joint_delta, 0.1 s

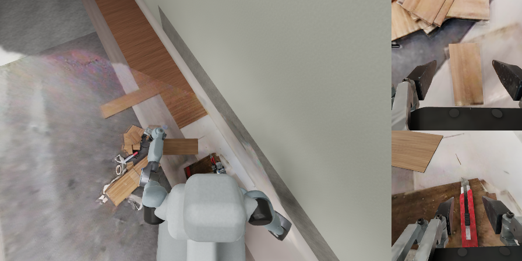R joints -86 56 -11 99 27 -8 23, 291 -115 85, 68 23 -70, 32 -95 1, 41. L joints 41 -71 -17 -52 -77 10 -61, 517 469 59, 19 47 -86, 93 -38 0, 76. Camera 67 48 1481, 34 0 -94, 1 -100 0

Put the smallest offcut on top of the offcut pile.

R500500500500500500500501 L478467499545510453492501
